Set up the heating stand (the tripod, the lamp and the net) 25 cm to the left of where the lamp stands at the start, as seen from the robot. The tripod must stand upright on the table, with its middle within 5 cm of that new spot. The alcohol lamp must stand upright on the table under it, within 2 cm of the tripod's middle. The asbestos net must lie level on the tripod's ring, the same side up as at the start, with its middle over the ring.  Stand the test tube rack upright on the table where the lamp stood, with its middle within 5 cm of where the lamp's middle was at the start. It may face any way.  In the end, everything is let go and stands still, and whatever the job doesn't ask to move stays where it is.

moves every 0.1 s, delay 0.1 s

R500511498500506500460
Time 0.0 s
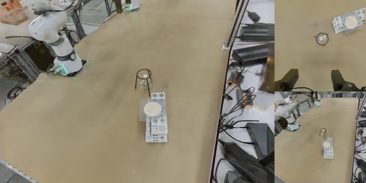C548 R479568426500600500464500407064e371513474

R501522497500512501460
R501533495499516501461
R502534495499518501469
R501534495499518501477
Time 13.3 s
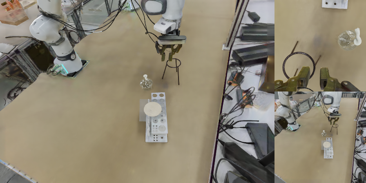C548 R522642432492600500400492501020e417537463

R469502485500496497528
R467504486500496497526
R469502486500496498519
R471501486500496498512
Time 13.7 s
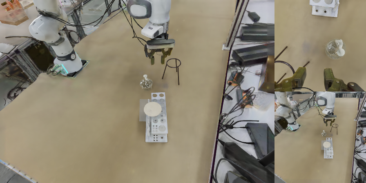C548 R509642425495600500400495495039e407529463

R476501489500497498505
R481502492500498498500
R485501494500498498500
R488501494
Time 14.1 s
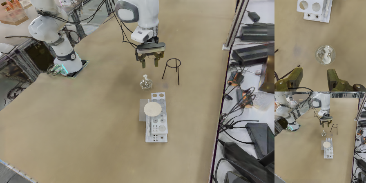C548 R500642420498600499400498491048e400524463

R489500495500498499500
R492500497
R493500497
R494500497
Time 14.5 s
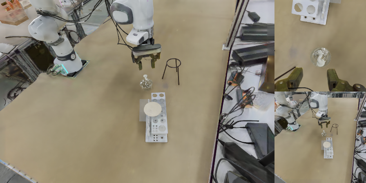C548 R496642418499600499401499489048e397523463

R494500497500499499500
R495500498
R495500499
R497500499
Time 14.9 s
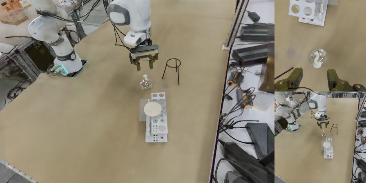C548 R493643417499600499401499488048e395522464

hold
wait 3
R499511501500499500500
R499523501501498500500
R500533501
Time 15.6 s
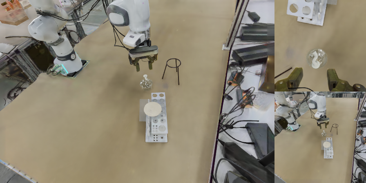C548 R492645417499600500401499487048e396522463

R502532500500498499500
R501518501
R500512501
R500511500
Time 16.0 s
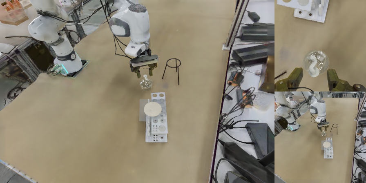C548 R492656417500600500401500485048e400525461

R501512500500499500500
R502508500
R501501500501500500460
R501500500501500500460
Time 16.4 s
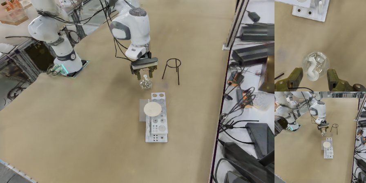C548 R492659417500600500401500484047e401526461

R500501500500500501460
R501501501500500501462
R501501500500500501469
R500500499500500500476
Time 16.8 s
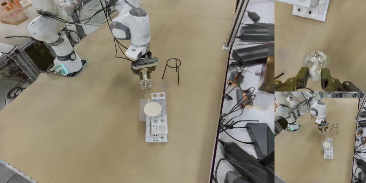C548 R492659417500600500401500484024e401526461

R501489502500500500477
R502477505500500500477
R502479505
R500490503
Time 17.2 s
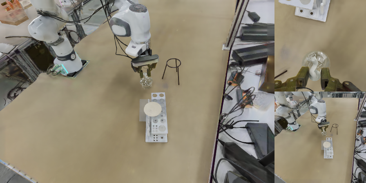C548 R493654418500600501401500484024e400525461

R499503500
hold
R501498499
hold
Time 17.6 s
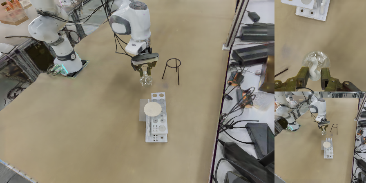C548 R493654419500600501401500484024e399524462

hold
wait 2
R504499511500501500490
R509500521500502500490
R514500531499503500490
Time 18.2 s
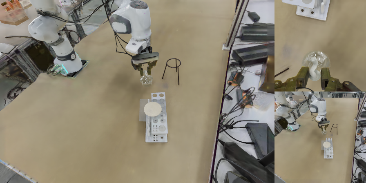C548 R494653421500600501401500485024e399524463

R514500531499503500490
R514500530500503500490
R515499530500503500490
R515500531500503500490
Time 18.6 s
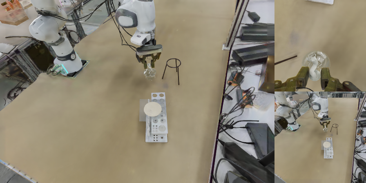C548 R500653435500600500401500490024e401524466

R515501532500503500490
R515501531500503500490
R515500530500504500490
R516500531500504500490
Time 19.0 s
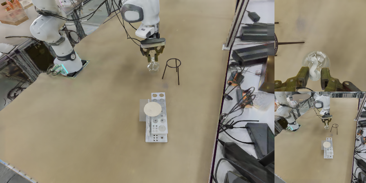C548 R506653448500600500400500494024e403525470

R515500531499503501490
R515501530499503501490
R515500530500503500490
R509500517
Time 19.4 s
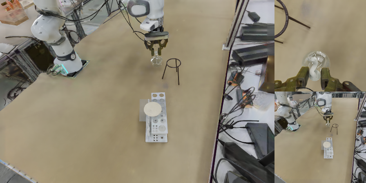C548 R512652462499600499400499499024e407527473

R508502514500502500490
R508504515
R510504521500501500490
R506503513
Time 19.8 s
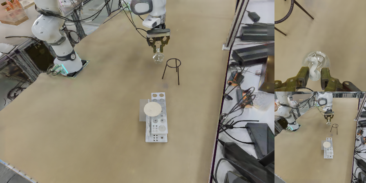C548 R515653469500600500400500502024e409529475

R504505504
R503509502
R504511505
R504509505
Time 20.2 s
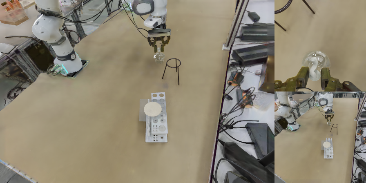C548 R516656472499600500400499502024e411530476

R503506504
R503506503
R503507503500501500490
R502506503
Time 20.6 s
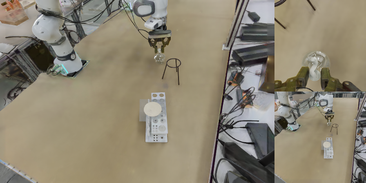C548 R517658474499600500400499503024e412531476

R502503502500500500521
R502501501500500500521
R502501500500500500521
R501502500500500500515
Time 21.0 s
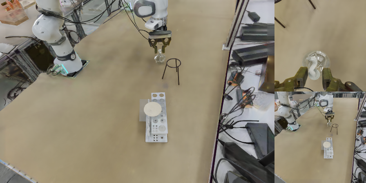C548 R518659474499600500400499503033e413532476

R500502501500500500508
R501502500
hold
hold
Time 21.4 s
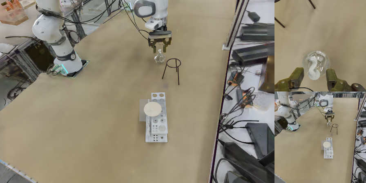C548 R518659474499600500400499503045e413532476

hold
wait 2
R500488500
R500476501
R498458497
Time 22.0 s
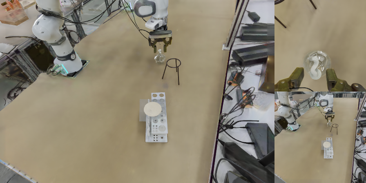C548 R518657474500600499400500503045e413531476

R498450494
R500464482
R502482474501500502500
R505499467501499503479
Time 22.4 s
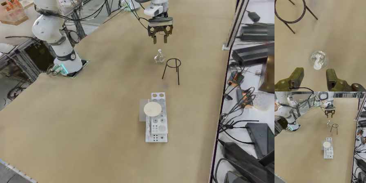C548 R518640469499600499400499503045e407527476

R507499467501499503479
R506497468501500502481
R504498467501500502488
R504499467501499503500
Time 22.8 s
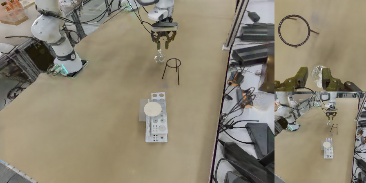C548 R521639454496600499400496503025e411530472

R506499470
R505499483
R502499487501500501500
R501499487
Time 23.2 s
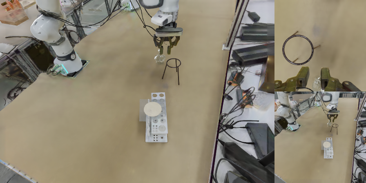C548 R522639443494600499400494503023e415534468

R503499483501499502500
R502500487
R502500492
R501499493
